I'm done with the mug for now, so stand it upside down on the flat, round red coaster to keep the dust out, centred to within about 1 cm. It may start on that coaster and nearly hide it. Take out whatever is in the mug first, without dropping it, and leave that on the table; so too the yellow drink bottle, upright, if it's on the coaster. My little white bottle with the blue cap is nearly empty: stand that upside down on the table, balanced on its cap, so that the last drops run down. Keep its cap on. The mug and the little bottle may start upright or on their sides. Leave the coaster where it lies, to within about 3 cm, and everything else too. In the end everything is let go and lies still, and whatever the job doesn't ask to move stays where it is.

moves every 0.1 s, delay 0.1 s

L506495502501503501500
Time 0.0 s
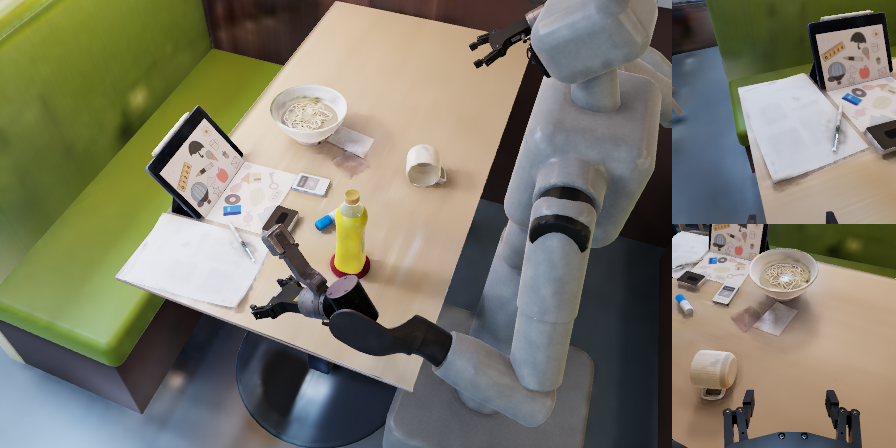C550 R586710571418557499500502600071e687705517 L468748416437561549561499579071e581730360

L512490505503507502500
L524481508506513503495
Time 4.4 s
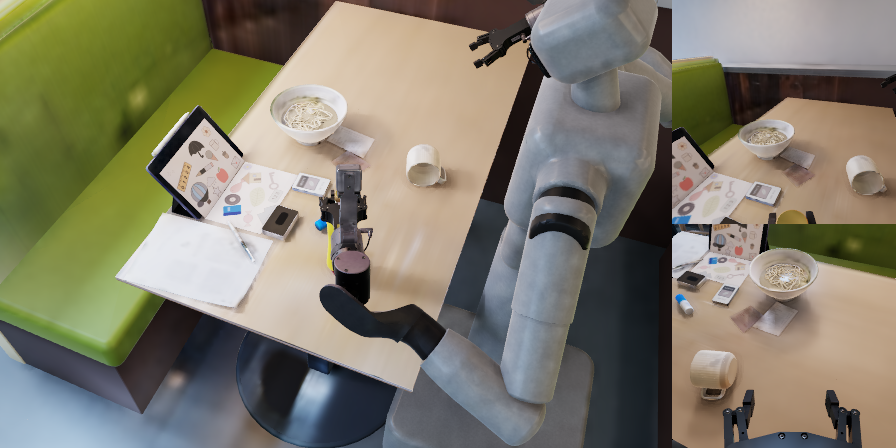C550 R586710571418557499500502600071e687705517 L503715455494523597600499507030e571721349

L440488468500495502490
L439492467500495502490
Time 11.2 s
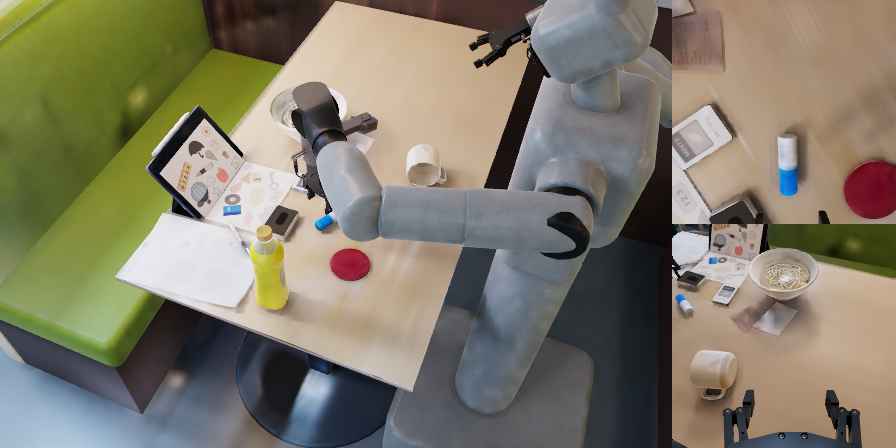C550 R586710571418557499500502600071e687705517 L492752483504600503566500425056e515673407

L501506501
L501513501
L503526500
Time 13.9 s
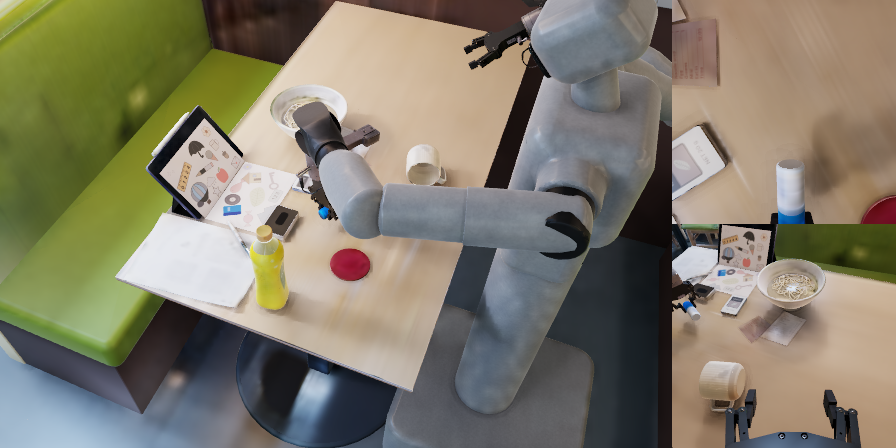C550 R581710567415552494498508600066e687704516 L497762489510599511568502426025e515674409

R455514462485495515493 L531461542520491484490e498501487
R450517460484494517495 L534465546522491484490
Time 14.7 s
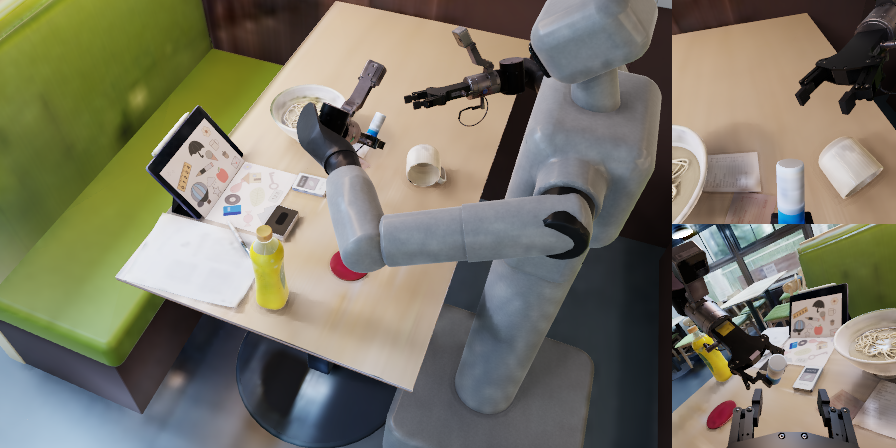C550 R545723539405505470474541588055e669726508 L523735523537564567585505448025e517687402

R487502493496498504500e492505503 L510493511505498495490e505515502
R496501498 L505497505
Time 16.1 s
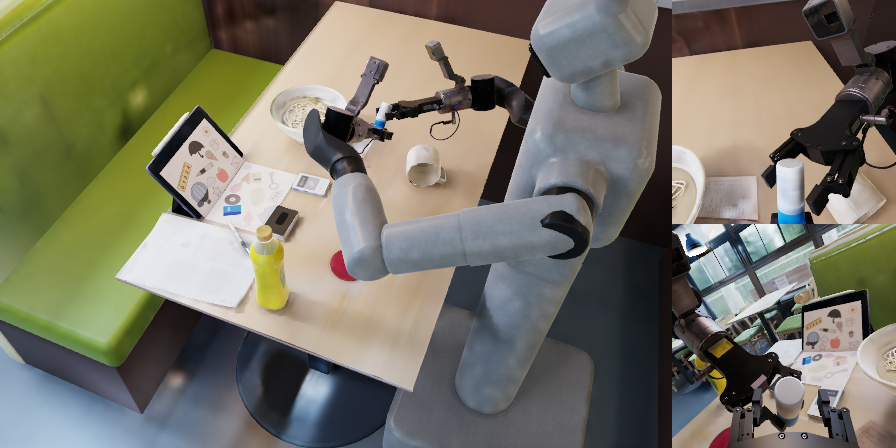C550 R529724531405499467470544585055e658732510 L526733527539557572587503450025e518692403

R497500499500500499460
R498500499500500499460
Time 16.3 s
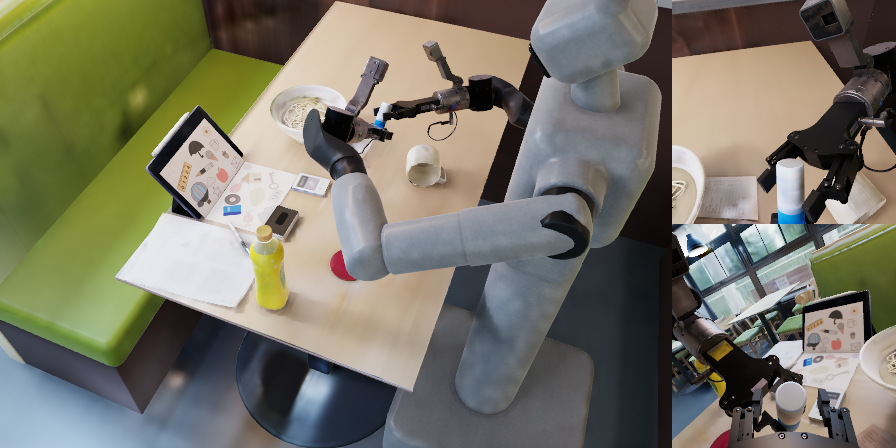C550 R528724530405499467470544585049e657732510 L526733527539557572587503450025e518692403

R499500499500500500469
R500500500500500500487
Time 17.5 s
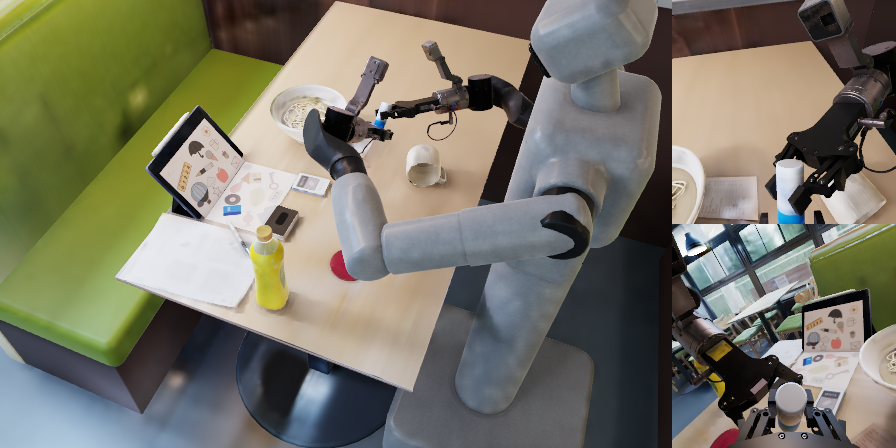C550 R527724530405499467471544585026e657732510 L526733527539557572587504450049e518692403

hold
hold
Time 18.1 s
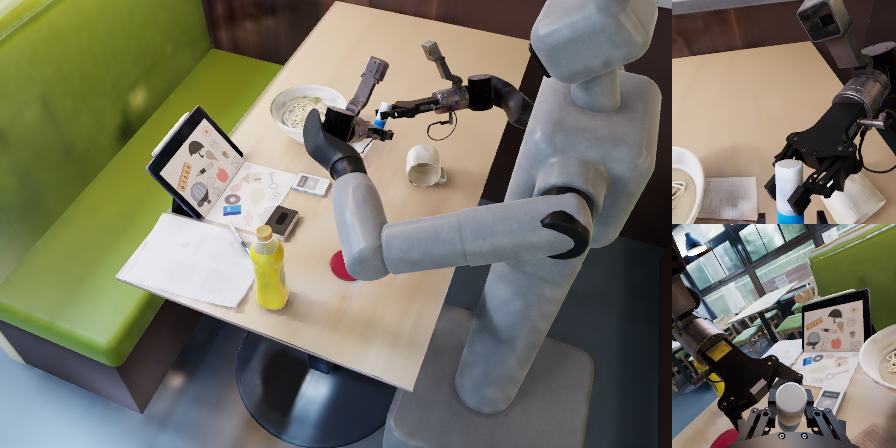C550 R527724530405499467471544585026e657732510 L526733527539557572587503450052e518692402

R500501501501500500490 L491488484
R501507510504502497490 L492491476500496499494
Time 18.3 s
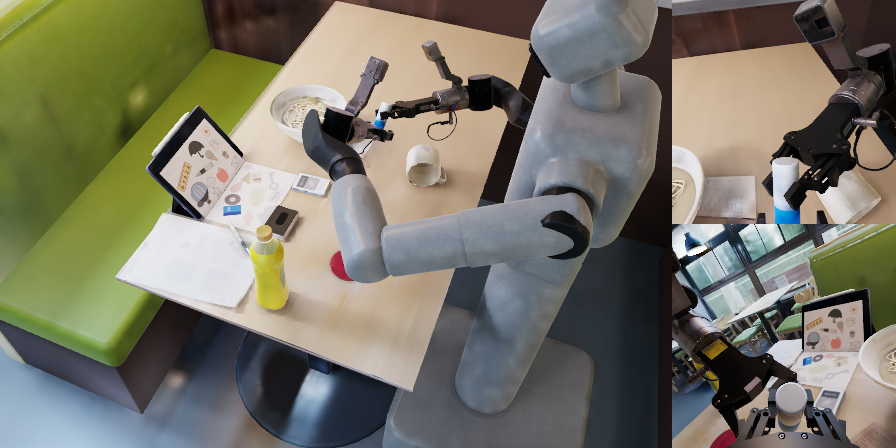C550 R527724530405500468471544585026e657732510 L526731525540557572586503450052e518691400

R502512519508503494490 L497496470500493497494
R504520536513505490490 L509514467499489493491
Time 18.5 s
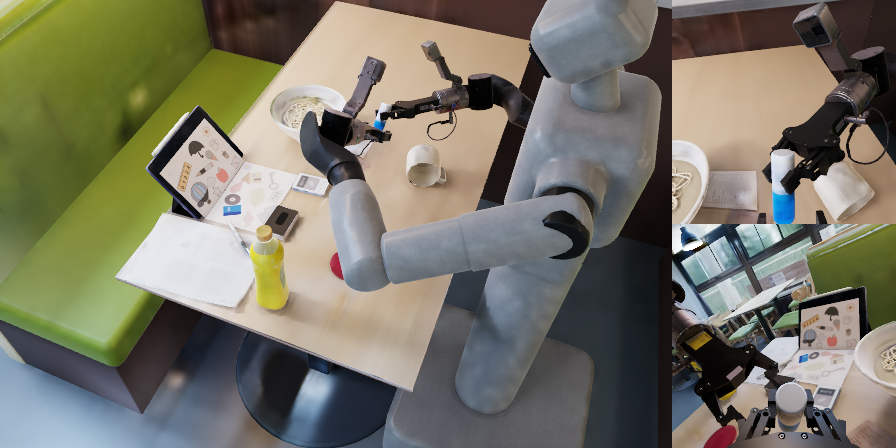C550 R527726532405503469473542587026e657732511 L525729520538556573588502453049e518691394

R506525547517507487490 L519526469499485491494
R506532553520508484490 L532543474499483489491
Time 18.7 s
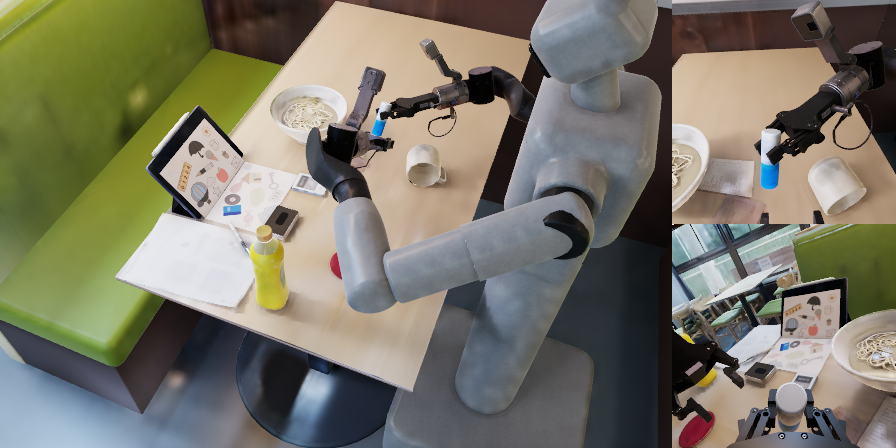C550 R528731540405514473479534592026e658730516 L526732514533554577592498462044e520695386

R506537553521508483490 L538550480500482488494e535547466
R506539543519508485490 L538550486499485488500e536544477
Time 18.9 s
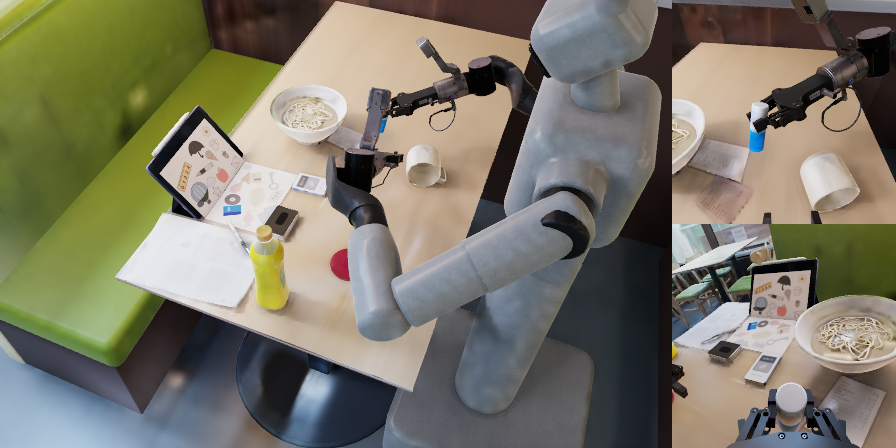C550 R529738551406529482489522597026e659728521 L532740510526552581596491474039e525702378

R504541532516506487490 L533544492499487489500
R502536517511504491490 L522529498500490493500
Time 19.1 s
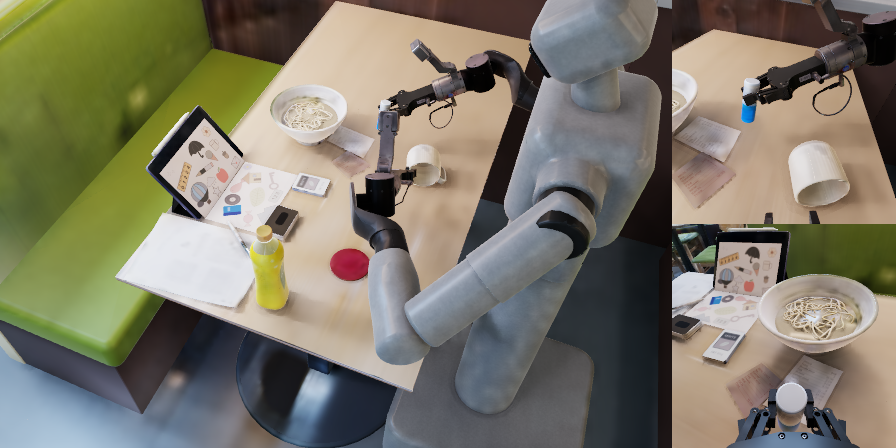C550 R530747560409540493496509599026e659727525 L539750508522550584597484485037e532711374

R501528509508503494490 L516520500500494495500
R500517502503501497490 L508510500500497497500
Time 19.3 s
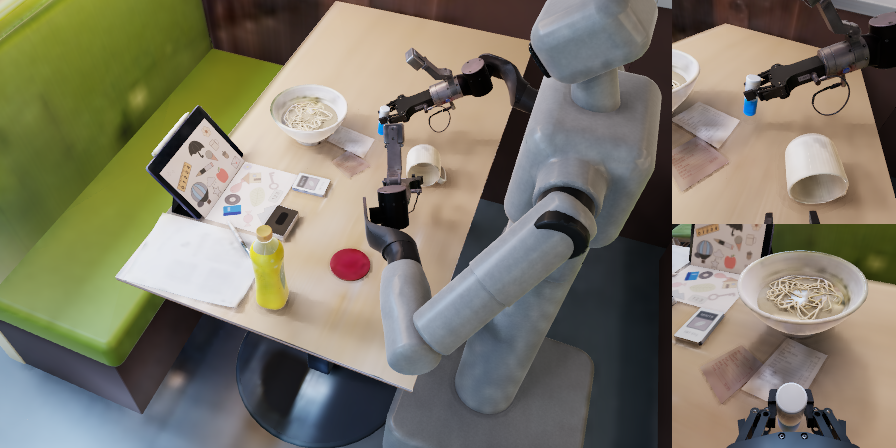C550 R530753563411546499499502600026e659726526 L543755508518549585597480491037e536715373

R500509500 L504505499
R500503500 L500503499
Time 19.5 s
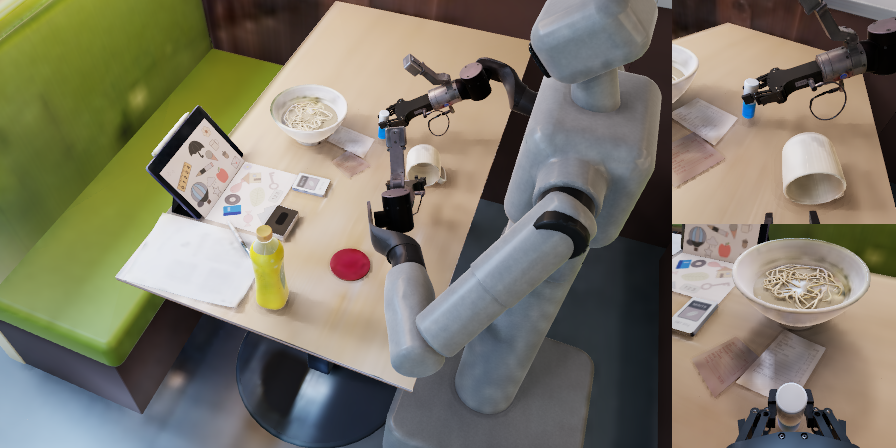C550 R531756564412547500500500600026e659727526 L544756508518549586597478492037e537716373

L500502500
hold
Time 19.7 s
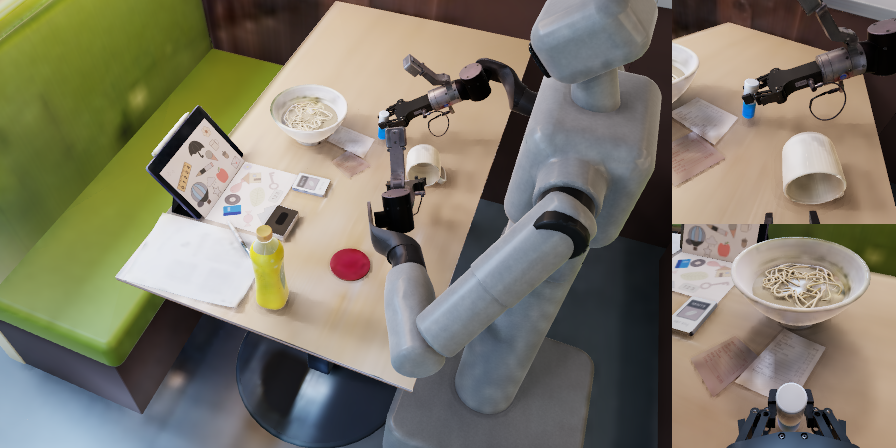C550 R531757564412547500500500600026e659727526 L545756508518549586597478493037e537716373

L500502499
L500502499
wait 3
R500502500
R500503500
R500503500
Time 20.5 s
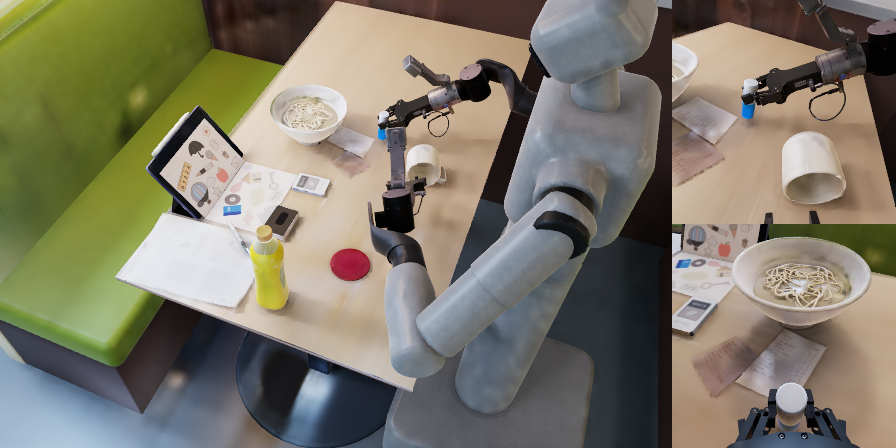C550 R530757563412547500500500600026e659727526 L545756508518549586597478493037e537716373

R500503500
R500503500
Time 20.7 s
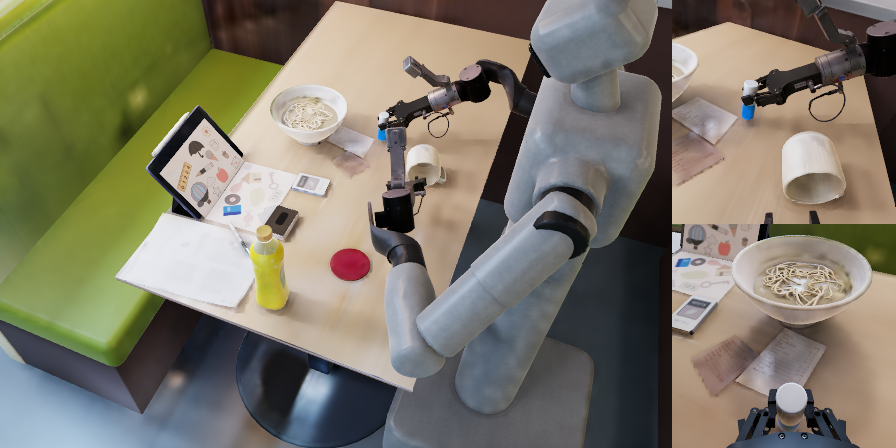C550 R531758563412547500500500600026e659727526 L545756508518549586597478493037e537716373

R500503501
R500502501
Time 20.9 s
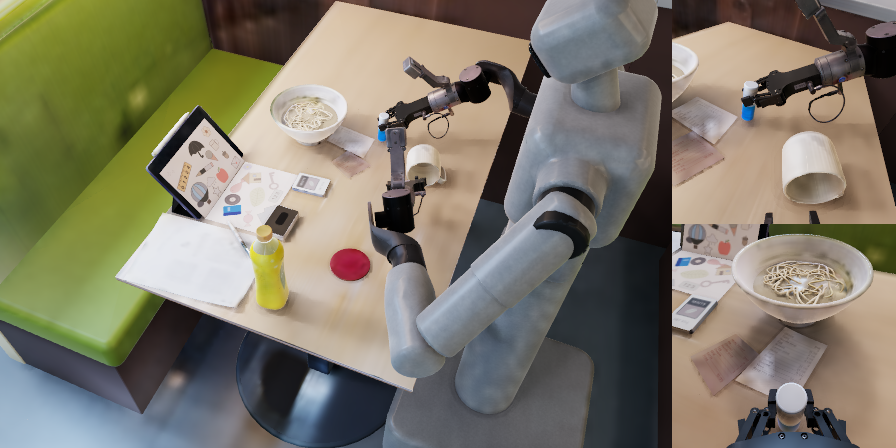C550 R531758563412547499500500600026e659727526 L545756508518549586597478493037e537716373

R500502500
R500503500
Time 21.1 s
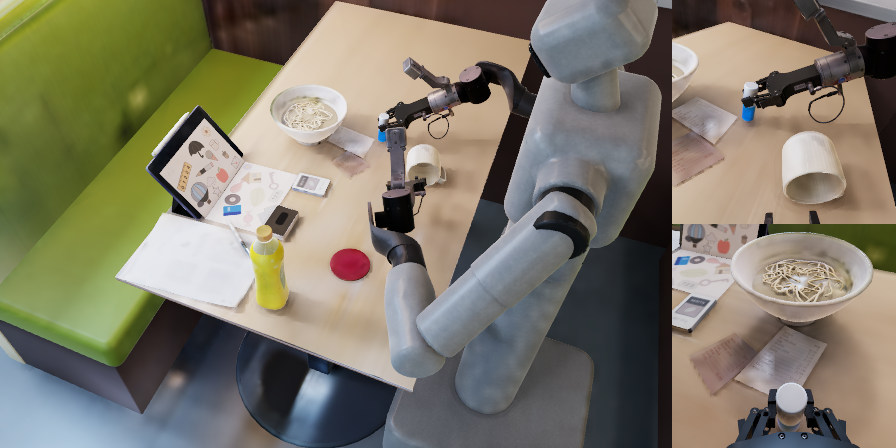C550 R531759563412547500500500600026e659727526 L545756508518549586597478493037e537716373

R500504500
R500503501
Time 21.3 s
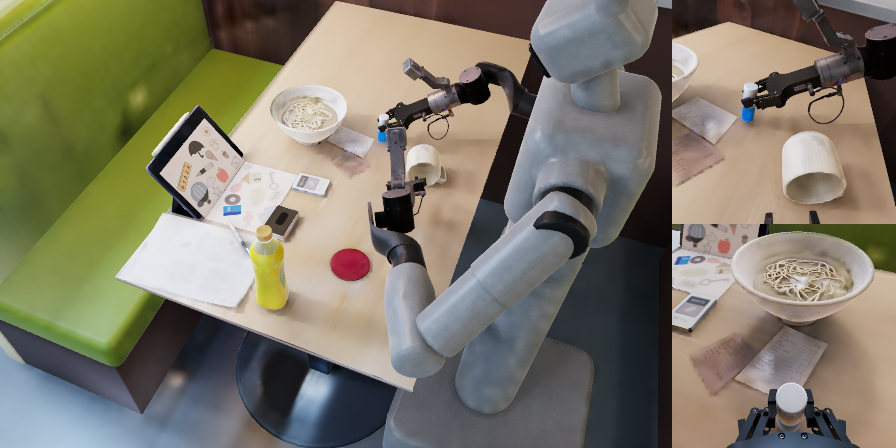C550 R531759563412547499500500600026e659727526 L545757508518549586597478493037e537716373

R500502501
R500502501
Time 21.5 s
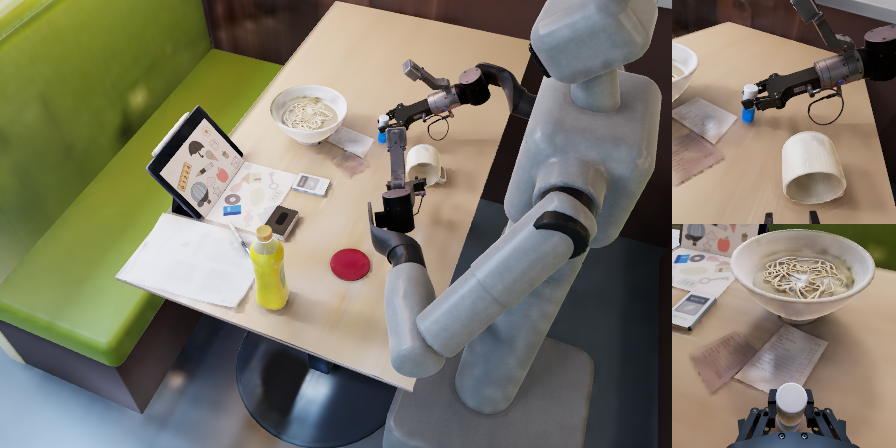C550 R531760563412547499500500600026e659727525 L545757508518549586597478493037e537716373

R499503500
R500504500
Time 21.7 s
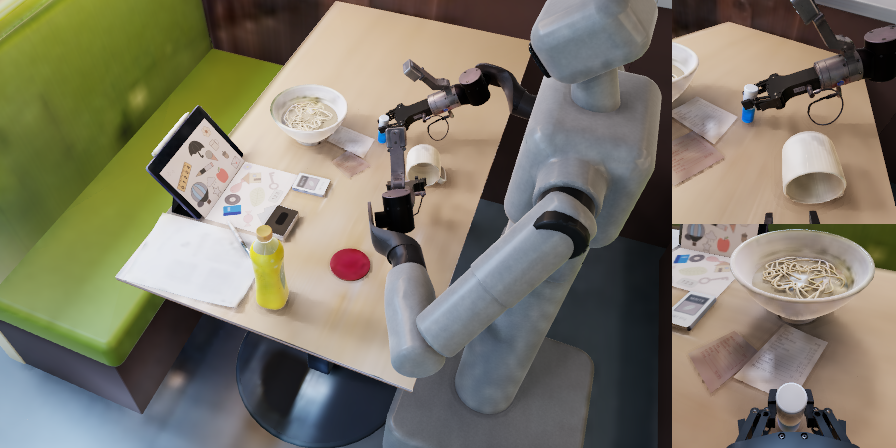C550 R531760563412547499499500600026e659727525 L545757508518549586597478493037e537716373

R500500500
hold
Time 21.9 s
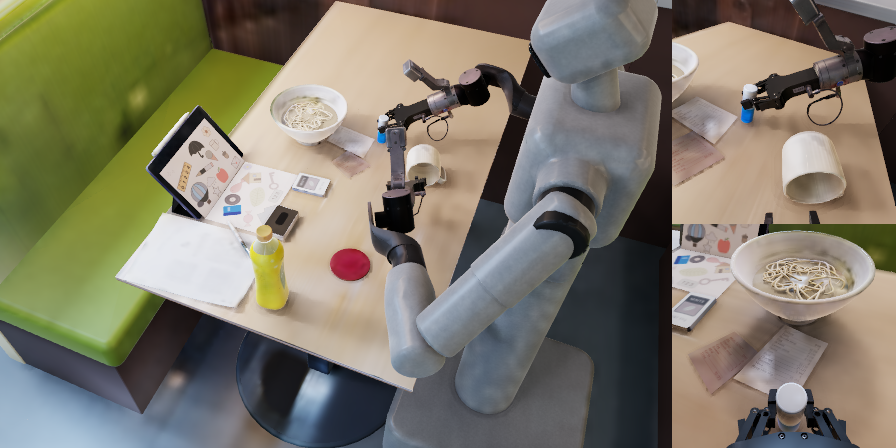C550 R530760563411547499499500600026e659727525 L545757508518549586597478493037e537716373

hold
hold
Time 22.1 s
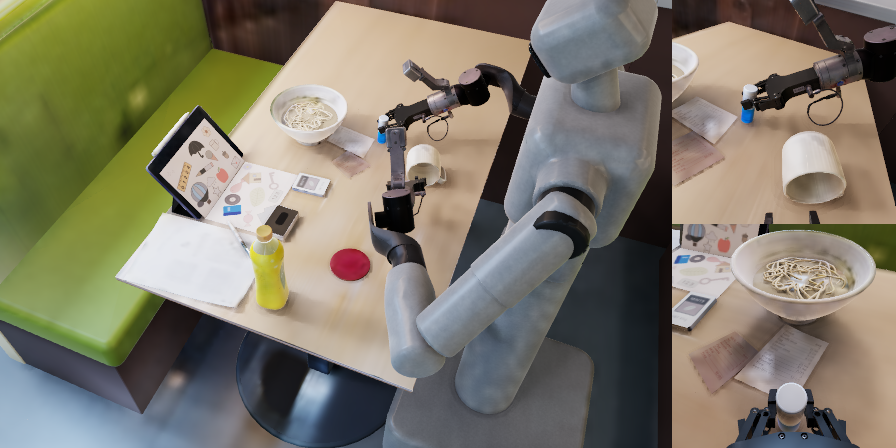C550 R530760563412547499499500600026e659727525 L545757508518549586597478493037e537716373

hold
R500500501500500500529 L500504506
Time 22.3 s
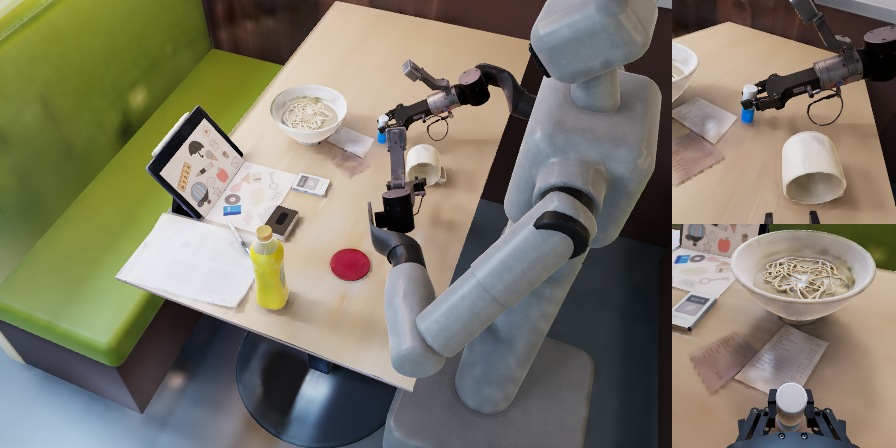C550 R530760563412547499499500600026e659727525 L545757508518549586597478493037e537716373

R500500501500500501529 L501507511
R501499500500500501522 L504511522500501500500
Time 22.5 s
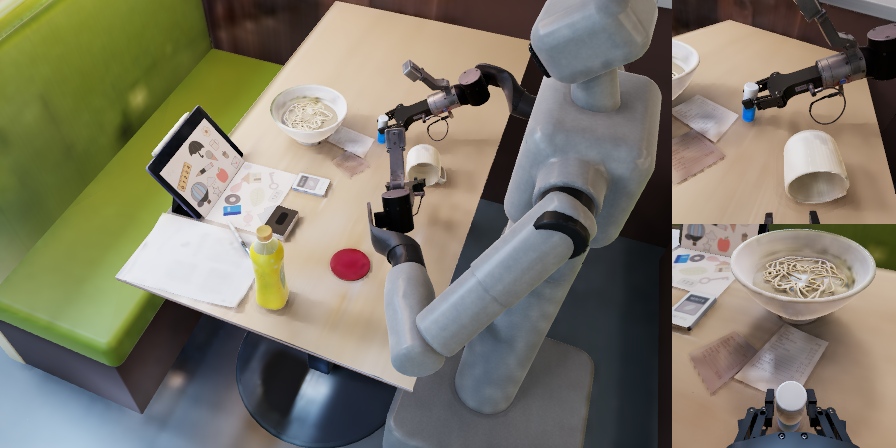C550 R530760563412547499500500600040e659727525 L544758509517549585597477493037e538717374

R502498500500500500506 L505515529500502500500
R510492500 L506514530
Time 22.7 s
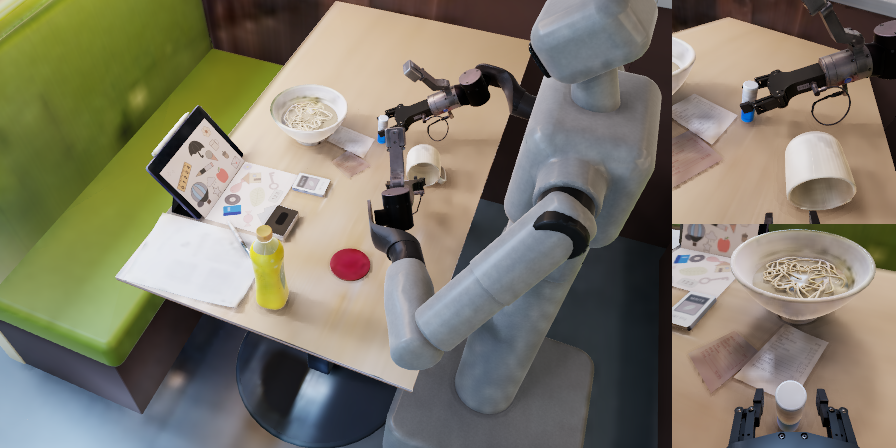C550 R531760563412547499500500600053e659727525 L545761514518550585597477493037e538719379

R518485500 L505512526
R527477501 L505509521
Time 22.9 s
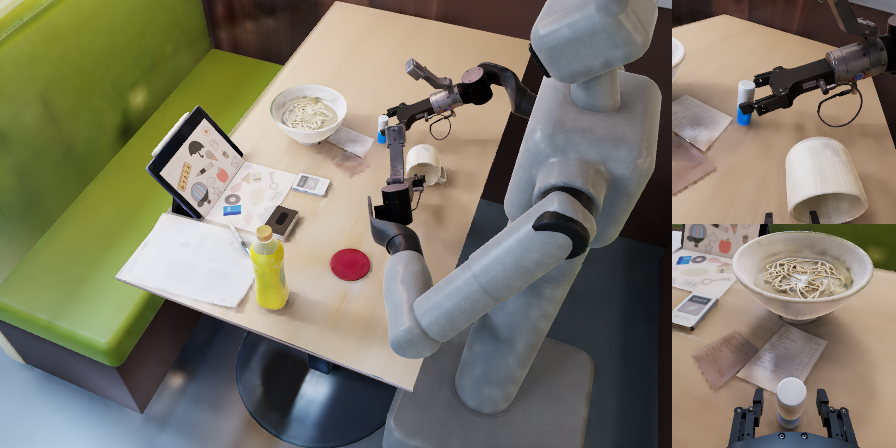C550 R533758563412547499500501600053e661726525 L546764519519550585597477492037e538720385

R532470501 L504507517
R528473501 L503503511
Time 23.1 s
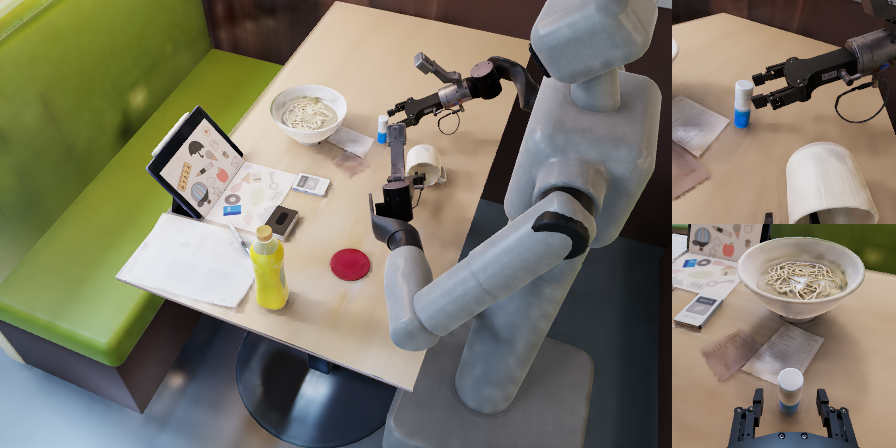C550 R539753563412547499500501600053e665724523 L547767523519550585597477492037e538721388

R523478501 L502500507
R512488500 L500499504501501500463
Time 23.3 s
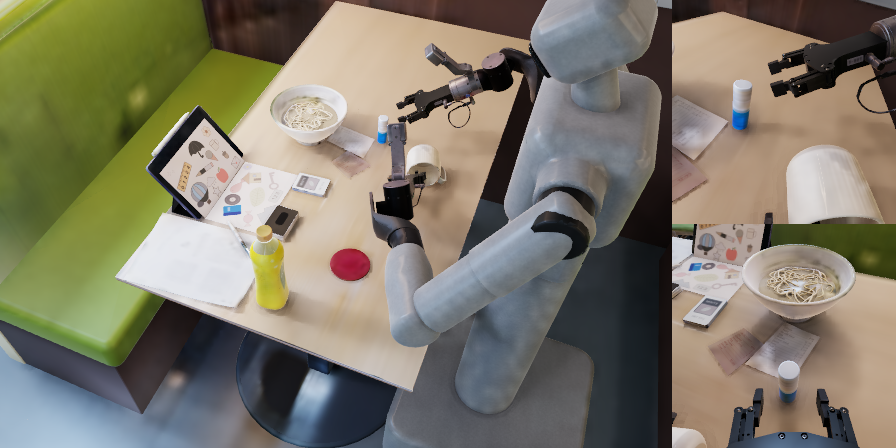C550 R544748563412547499500501600053e670721522 L547767525519550585597477492037e538722390

R504496501 L500498502501500500463
L500498501500500500476e503503500
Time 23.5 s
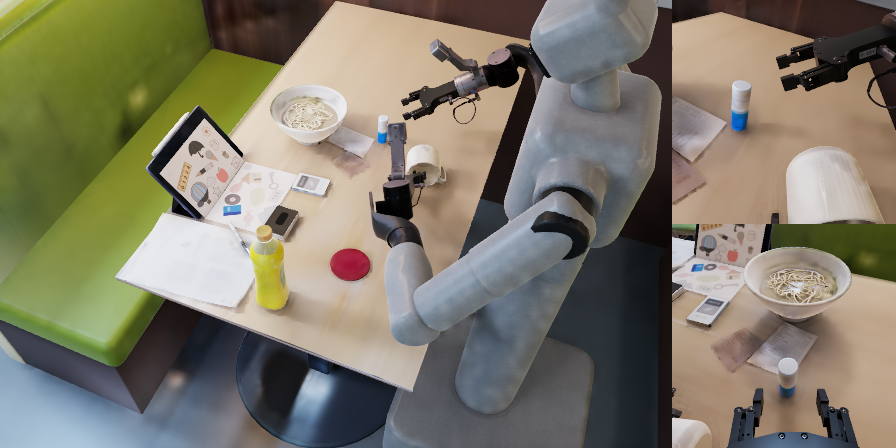C550 R546746563412547500500500600053e671720522 L547767525519549585597477491016e539722391

L500498501500500500494
L500499500500500500495
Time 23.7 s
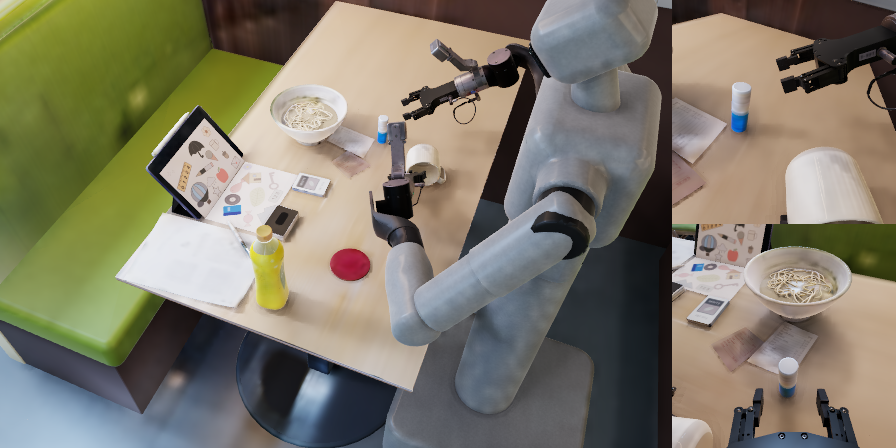C550 R546746563412547499500500600053e671720522 L547767525519549585597477491007e539722391

L500500500500500500495
hold
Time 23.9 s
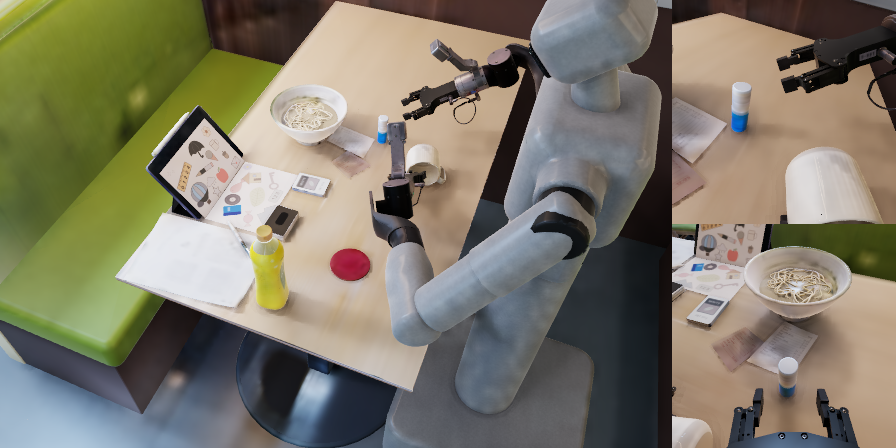C550 R546746563412547499500500600053e671720521 L547767525519549585597477491007e539722391

hold
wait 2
R500500499 L499494500
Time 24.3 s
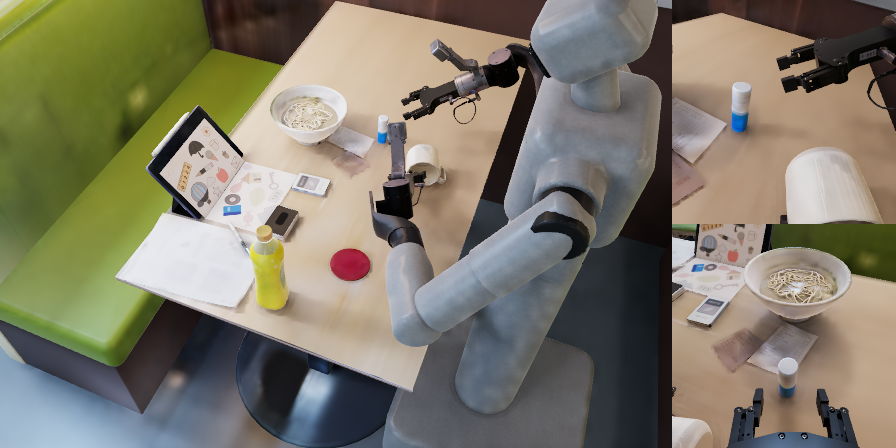C550 R546746563412547499499500600053e671720521 L547767525519549585597477491007e539723391

R500499498 L499488499
R499495489496496501500 L492477494505499501495
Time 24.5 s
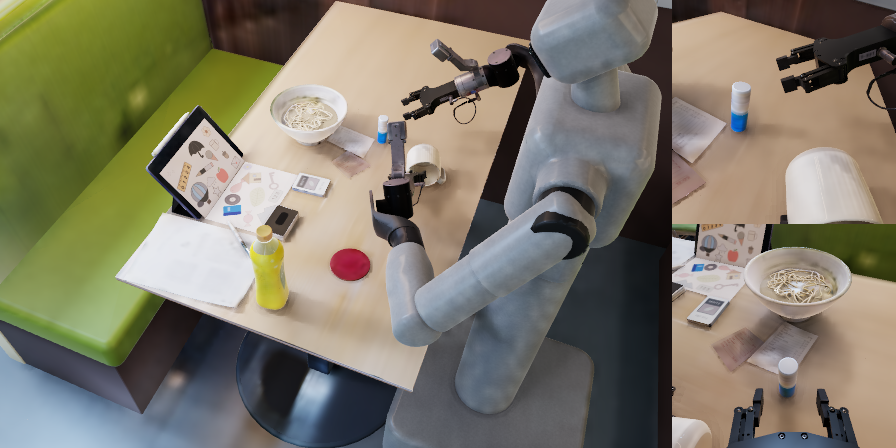C550 R546746563412547499499500600053e671720521 L547766525520550584597477491006e539722390

R498491481493492502500 L485468489509498502495
R497485469489488504496 L475460480515497502495
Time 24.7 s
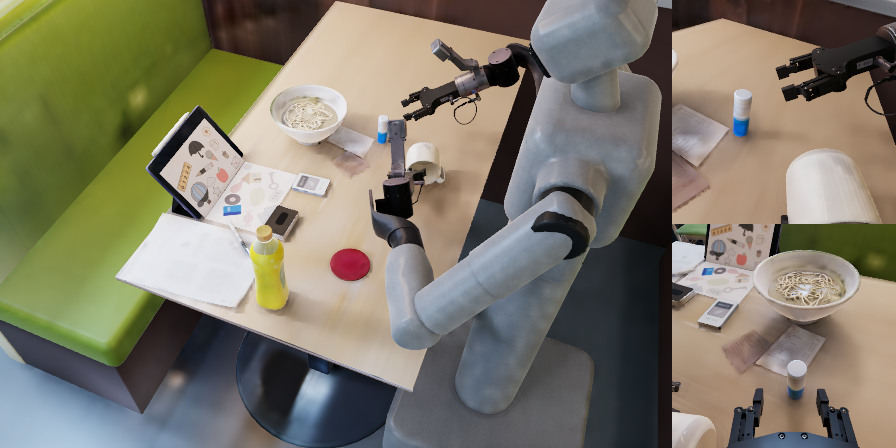C550 R546744560411545494495504600053e671720522 L545762523518547586597478491006e539722387

R495480458486485505500 L470455473520497502495
R493477450484482506494 L461458465522495504496
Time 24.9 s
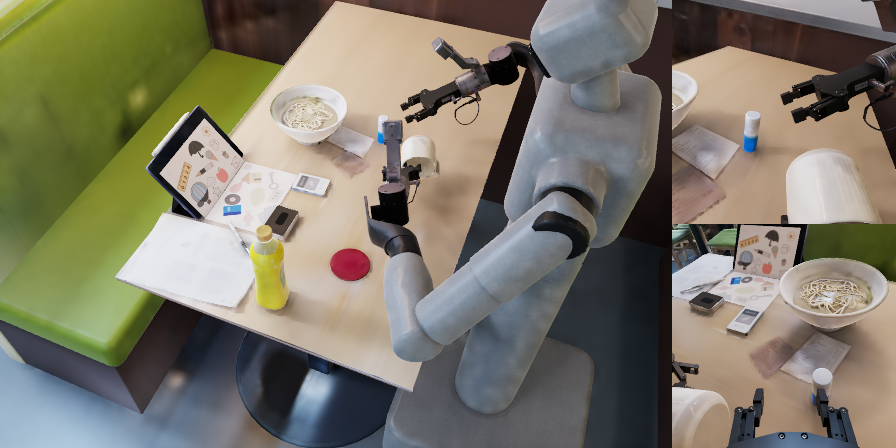C550 R545741552411541481485514598052e671720523 L541753519516536592598481491006e539720380

R492477444482479506500 L458459462523495504495
R490478441481478506500 L458461460523495504496e517497465
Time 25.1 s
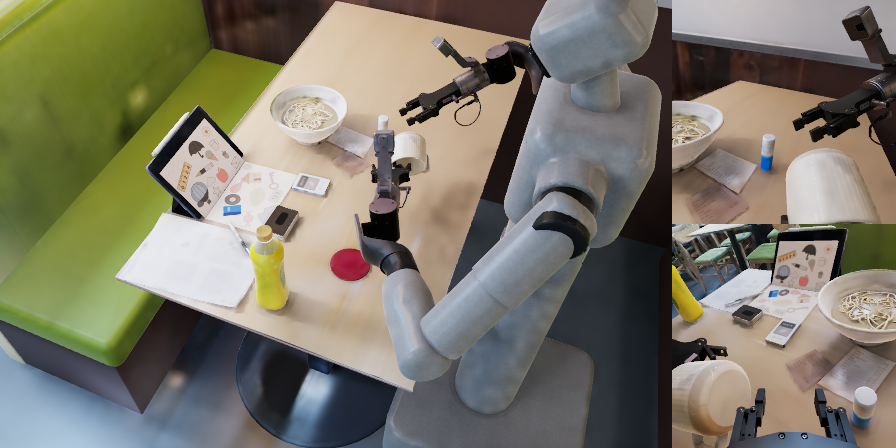C550 R544736541413534463471525592048e670720525 L533745512512521597599486491006e540718371

R488479441481479506500 L456461461524495504496e518500474
R486482444482480506500 L457464462523494503495
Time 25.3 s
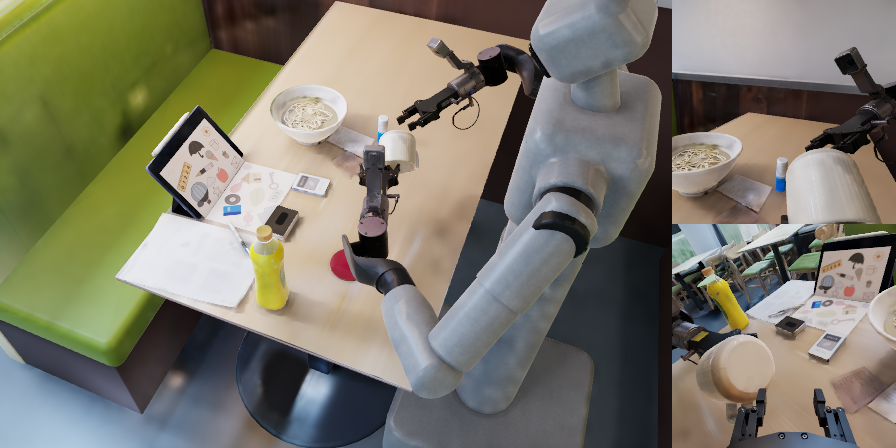C550 R543731529419524446456536582047e666721528 L525736503509504599599491491006e544717364

R484484447483481506500 L458466464521494503495
R485488458486485504500 L468473471517496502496
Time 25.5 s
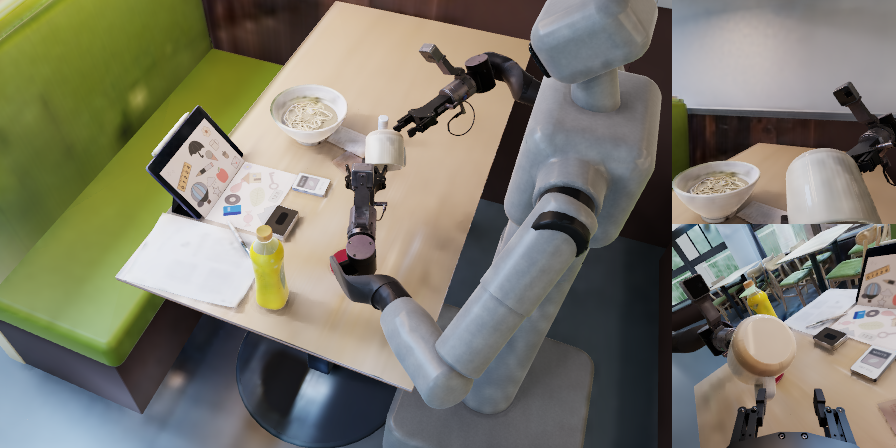C550 R540728517427512433443544569047e661723530 L517729496506488599600494493006e546717361

R487490468490488503500e477505512 L474479478513497502496
R492495481494493502500e487499512 L485487488507498501495
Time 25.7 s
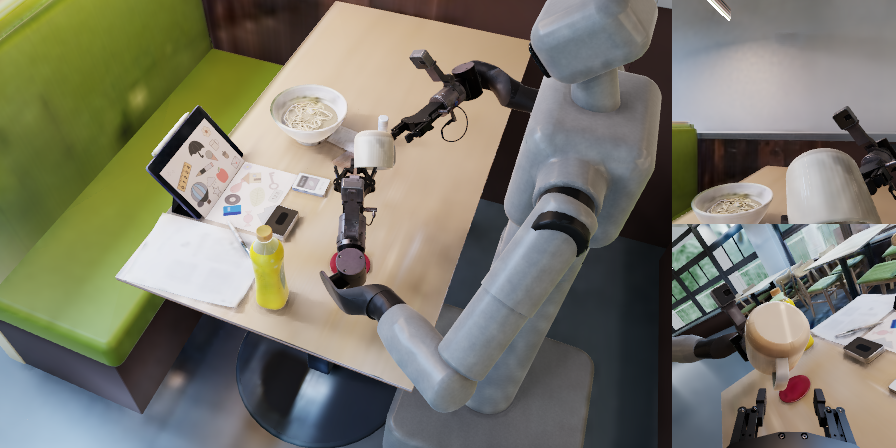C550 R538725509434504425436549559047e656725532 L511724490504477597600497495006e547717360

R496499491498496501500 L491491495504498501496
R498501497 L497494498
